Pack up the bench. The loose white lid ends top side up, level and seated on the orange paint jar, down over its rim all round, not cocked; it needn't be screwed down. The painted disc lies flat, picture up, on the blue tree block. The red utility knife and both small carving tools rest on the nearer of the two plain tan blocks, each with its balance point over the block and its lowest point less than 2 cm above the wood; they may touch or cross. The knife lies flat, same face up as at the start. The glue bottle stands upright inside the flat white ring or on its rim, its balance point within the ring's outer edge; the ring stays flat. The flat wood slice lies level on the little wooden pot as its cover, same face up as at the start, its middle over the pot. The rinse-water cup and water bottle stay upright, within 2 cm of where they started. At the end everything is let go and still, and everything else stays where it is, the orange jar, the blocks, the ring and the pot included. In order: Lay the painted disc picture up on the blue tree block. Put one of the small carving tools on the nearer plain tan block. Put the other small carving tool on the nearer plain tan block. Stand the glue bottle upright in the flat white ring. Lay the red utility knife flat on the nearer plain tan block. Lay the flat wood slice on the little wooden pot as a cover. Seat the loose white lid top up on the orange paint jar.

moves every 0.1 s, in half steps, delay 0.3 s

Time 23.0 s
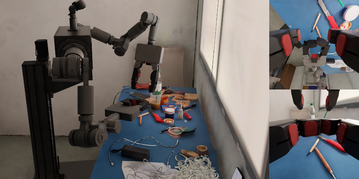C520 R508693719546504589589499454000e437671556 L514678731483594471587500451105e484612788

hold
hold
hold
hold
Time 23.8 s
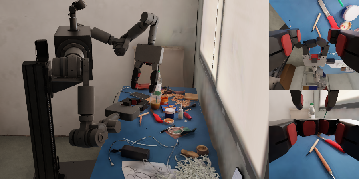C520 R509693719546504589589499454001e437671556 L514678731483594471587500451105e484612788

hold
hold
hold
hold
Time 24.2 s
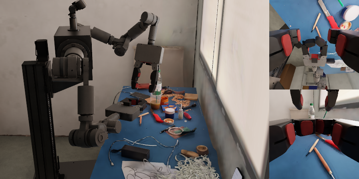C520 R509693719546504589589499454001e437671556 L514678731483594471587500451105e484612788

hold
hold
hold
hold
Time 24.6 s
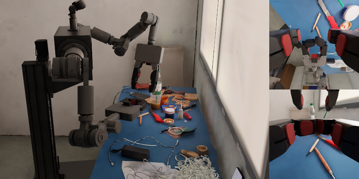C520 R508693719546504589589499454000e437671556 L514678731483594471587500451105e484612788

hold
hold
hold
hold
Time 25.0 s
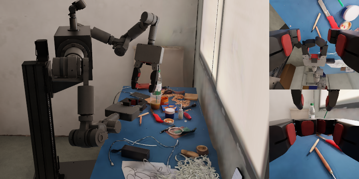C520 R508693719546504589589499454000e437671556 L514678731483594471587500451105e484612788

hold
hold
hold
hold
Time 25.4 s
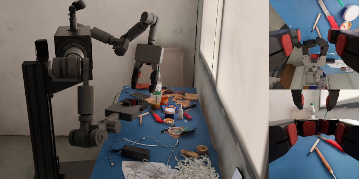C520 R508693719546504589589499454000e437671556 L514678731483594471587500451105e484612788

hold
hold
R499514476489486505532
R498526451477472507532
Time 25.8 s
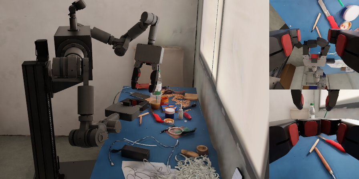C520 R508693719546504589589499454000e439670555 L514678731483594471587500451105e484612788

R505538426467462508540
R504544422465456508540
R516532436473472505538e650332481
R521534446480480501538e595370512
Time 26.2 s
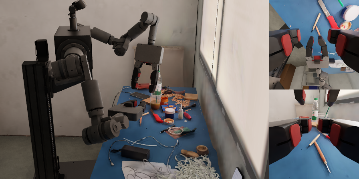C520 R506697713533516593594499467039e457658546 L514678731483594471587500451105e484612788

R506550452479474503525
R507520475488484502507
R509502495
Re496506498
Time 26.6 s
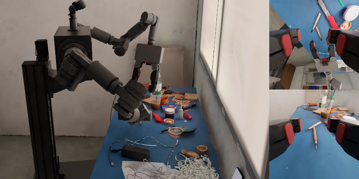C520 R508707699511535593599500488102e488627541 L514678731483594471587500451105e484612788

Re495508495
hold
hold
hold
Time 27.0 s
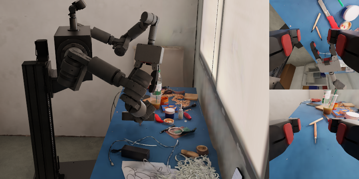C520 R507708698506538592600501493106e494619545 L514678731483594471587500451105e484612788

hold
hold
hold
hold
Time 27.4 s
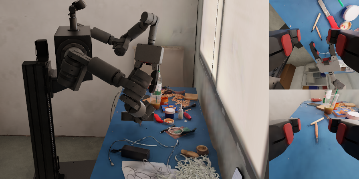C520 R507708698506538592600501493106e493619544 L514678731483594471587500451105e484612788

hold
R511512507500502498460
R522524515502502498460
R513530510500500500486
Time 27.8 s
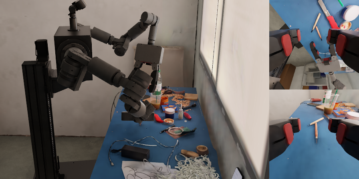C520 R507708698506538592600500493106e493620545 L514678731483594471587500451105e484612788

R502530502500500500478
R498524502
R498522500500500500509
R498516502
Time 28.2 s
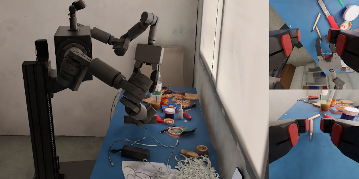C520 R512714698509538592600500491041e493623547 L514678731483594471587500451105e484612788

R498512502
R500506500
hold
hold
